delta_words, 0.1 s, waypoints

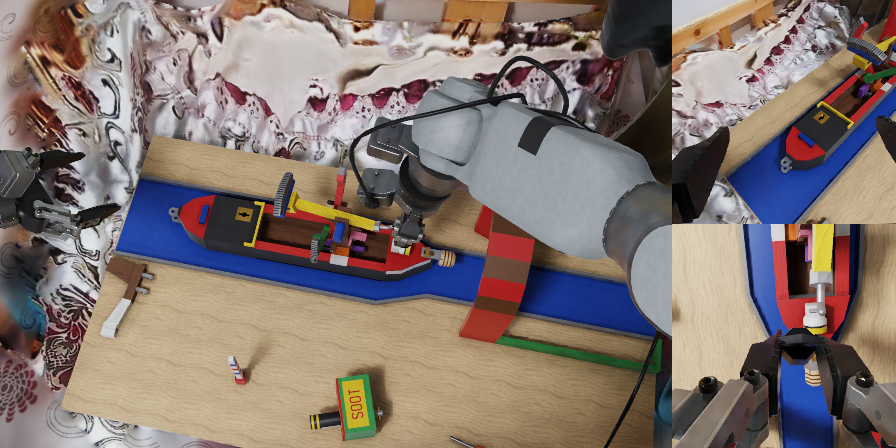R 92 1008 426, -9 100 2, 27 1 96, 24. L -304 914 462, 71 50 49, 59 -6 -80, 91. Camera 1290, 0 92 40, 100 0 0

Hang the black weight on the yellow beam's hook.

R right 4 down 6 away 10 ccw 1 close 24 L right 0 tipaway 0 close 1
